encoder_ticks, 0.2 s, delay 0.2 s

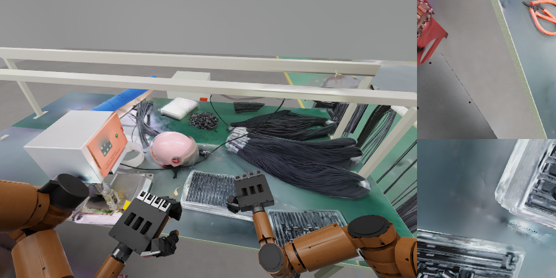R joints 130 -95 -9 53 -40 -93 -72, 563 -158 66, 12 -7 -99, -84 52 -14, 23, tips -98 -80 143, -91 -106 142, -61 -116 142, -37 -90 42, -19 -109 35. L joints -123 -91 20 99 73 -111 85, 397 115 159, 17 -37 -92, 98 17 11, 41, tips -94 77 146, -98 118 149, -73 135 148, -37 90 43, -18 109 35. Torso joints 583. Base. Head 0 39. Camera 95 -1 787, 78 0 -63, 0 -100 0
3530,972,1947,2651,1598,986,1230,23,-98,-80,143,-91,-106,142,-61,-116,142,-37,-90,42,-19,-109,35,647,1014,2273,3170,2874,785,3015,41,-94,77,146,-98,118,149,-73,135,148,-37,90,43,-18,109,35,583,0,0,2048,2048,2494

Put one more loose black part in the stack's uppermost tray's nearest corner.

3541,974,1918,2649,1624,980,1248,22,-97,-80,143,-91,-106,142,-61,-115,141,-38,-91,42,-19,-109,35,647,1014,2273,3170,2874,785,3015,40,-95,77,146,-98,118,149,-73,135,148,-37,91,43,-18,109,35,583,0,0,2048,2048,2494
